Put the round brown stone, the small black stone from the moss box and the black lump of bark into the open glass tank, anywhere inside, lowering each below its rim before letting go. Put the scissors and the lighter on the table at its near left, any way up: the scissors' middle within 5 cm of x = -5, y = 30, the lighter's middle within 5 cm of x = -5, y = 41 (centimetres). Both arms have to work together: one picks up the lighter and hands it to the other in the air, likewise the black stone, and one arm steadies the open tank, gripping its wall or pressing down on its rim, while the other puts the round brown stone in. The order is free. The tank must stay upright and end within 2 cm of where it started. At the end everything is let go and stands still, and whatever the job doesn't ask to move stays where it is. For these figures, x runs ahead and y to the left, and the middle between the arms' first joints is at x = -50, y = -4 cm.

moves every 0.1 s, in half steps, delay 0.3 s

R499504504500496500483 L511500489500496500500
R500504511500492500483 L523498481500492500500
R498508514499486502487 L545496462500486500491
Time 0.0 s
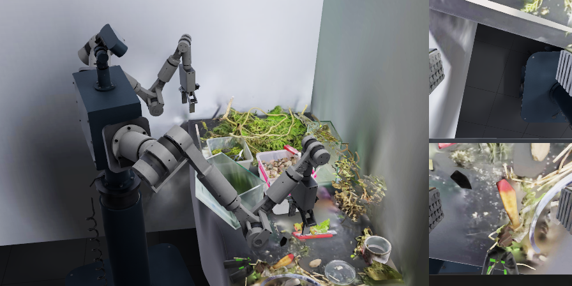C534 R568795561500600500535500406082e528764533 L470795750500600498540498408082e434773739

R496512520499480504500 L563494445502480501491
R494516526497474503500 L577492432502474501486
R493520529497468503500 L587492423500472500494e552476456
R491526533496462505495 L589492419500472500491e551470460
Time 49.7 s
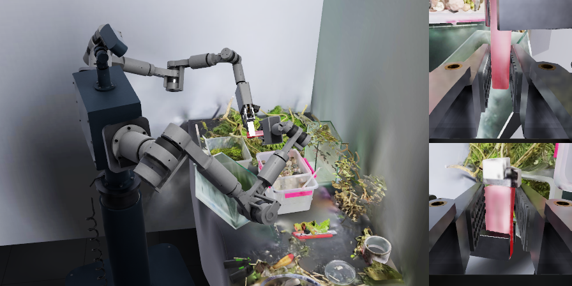C534 R544771666484559579512580442023e527761548 L536772662517559421510419442012e456745751

R500500500500500500520
R501500498500500500520
R502492490500500500518
R505486483500500500507
R508474464 L496504516505498504490
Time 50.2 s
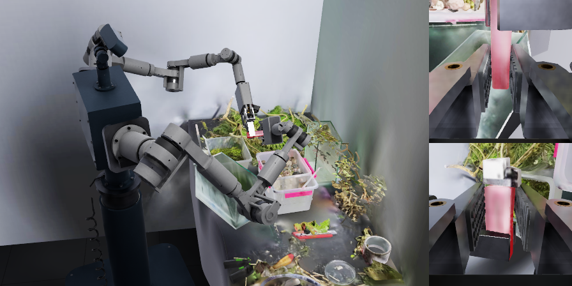C534 R544771666484560579512580442035e527761547 L536772662517558420513419443012e456745751

R512462449 L494508532510494508490
R515460446 L492514563521488513490
R515462448 L487520587527484517490
R510474463 L484524605532482522490
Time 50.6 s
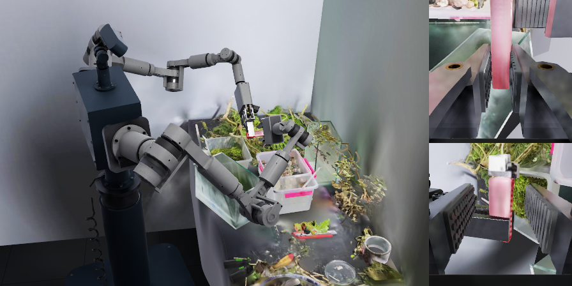C534 R544766659483559579513580442040e529760544 L535773665517561423517421441012e456743753

R509484478 L482526615535478525490
R504492489 L478528618537476526490e506466517
L473530616536478528490e508472507
L466532611538478528490
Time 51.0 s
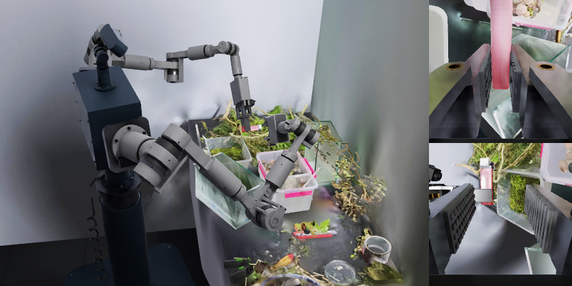C534 R547760651483559579513581442040e532758539 L531779686514580442539442429012e456736759

L463534608539478526490
L456540603537478526490
L451544601536478528490
L442546595536478528490e504510491
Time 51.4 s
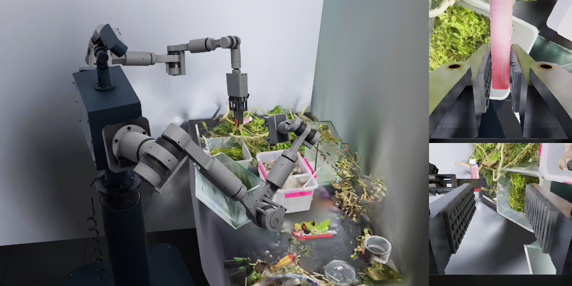C534 R547760651483559579513580442040e533758538 L523786711502595470561475425012e457730762

L437548591536478528490e500520489
L433552585534478527490
L430554584536478528490
L430556582538478528490
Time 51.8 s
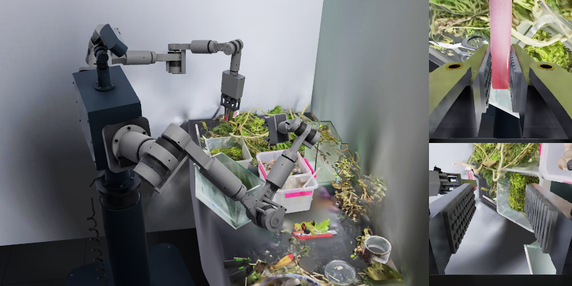C534 R547760651483559579513580442040e533758538 L511796733484599497575510435012e458729761

L432558578538478528490
L443566557521488517490
L453576537505498504490
L465562523e465542512
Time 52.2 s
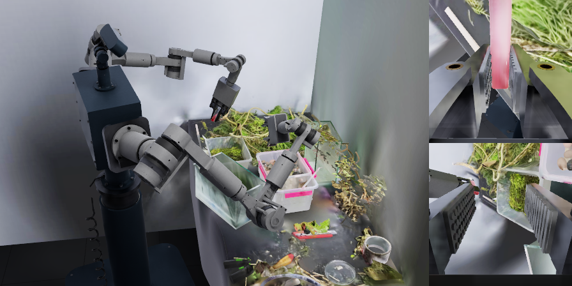C534 R547760651483559579513580442040e533758538 L496808752462591520579542456012e457734759

L473544513e476534501
L483534506
L485528505
L492516503499500502520
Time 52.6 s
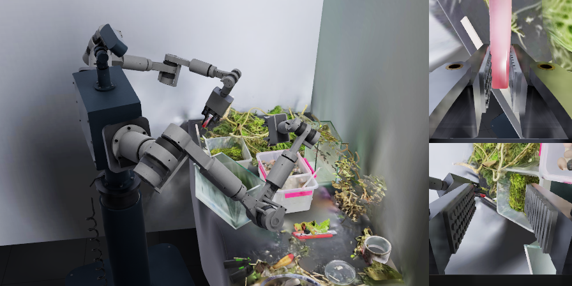C534 R547760651483559579513580442040e533758538 L488821758460589522579545459012e452741759

L497504501499500502520
L500500500500500500518
L500500500500500500506
hold
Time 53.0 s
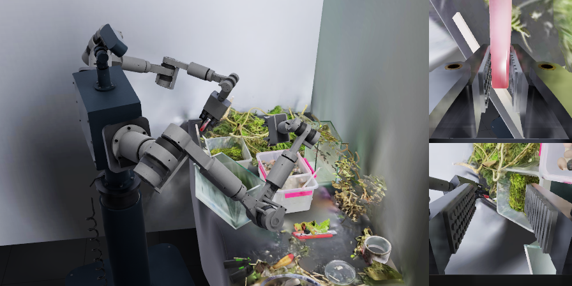C534 R547760651483559579513580442040e533758538 L486825758460589521579546459025e450743759

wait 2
L505488498
L510476496
L522456489
L530438484
